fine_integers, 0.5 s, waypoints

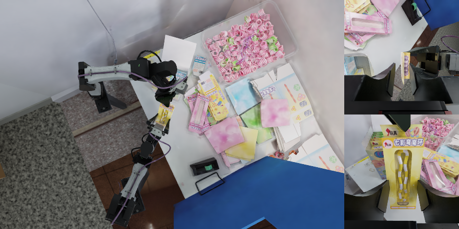R 319 49 191, 69 72 -7, 72 -69 2, 61. L 369 99 278, 29 -75 -59, -60 -62 50, 33. Camera 339 -25 1284, 2 6 -100, 94 -33 0
31925,4886,19137,-18096,-7923,-17106,6061,36874,9919,27835,22113,-5998,6887,3280

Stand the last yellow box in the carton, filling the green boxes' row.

31925,4886,19136,-18171,-7894,-17044,5021,37595,8713,27622,22049,-6220,6749,3308
